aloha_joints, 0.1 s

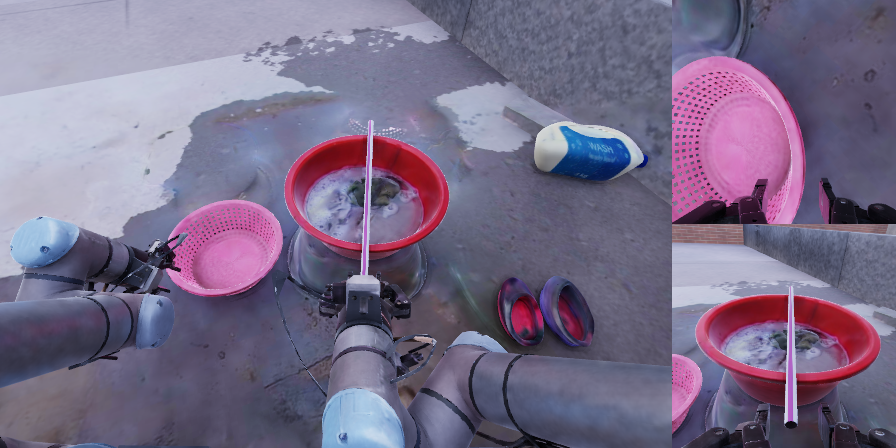R joints 139 -92 150 -194 -134 211, 303 -45 343, 86 -7 -51, -5 -100 6, 42. L joints 87 -89 149 -170 -98 -70, 396 383 185, 34 -15 -93, -85 38 -37, 45. Camera -2 0 883, 62 1 -78, 1 -100 -1
[1.510, -1.550, 2.593, -2.965, -1.708, -1.221, 0.51, 2.419, -1.601, 2.615, -3.380, -2.341, 3.681, 0.48]

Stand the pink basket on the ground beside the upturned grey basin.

[1.510, -1.550, 2.593, -2.965, -1.708, -1.221, 0.52, 2.487, -1.701, 2.605, -3.227, -2.389, 3.749, 0.48]
